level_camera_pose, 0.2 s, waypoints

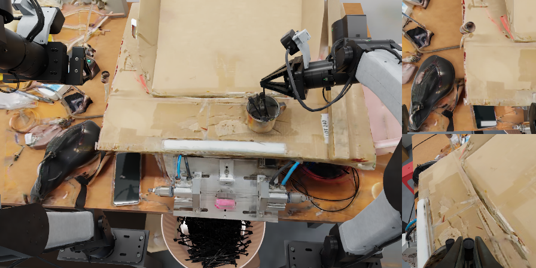R 131 520 426, -88 43 21, 38 37 85, 10. L -292 415 377, 3 88 47, 100 0 -8, 98. Camera 778, -4 87 49, 100 4 0
R533630357412543521538537585010 L427604344503588547600500492098

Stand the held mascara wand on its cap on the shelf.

R532610356415542531544525586005
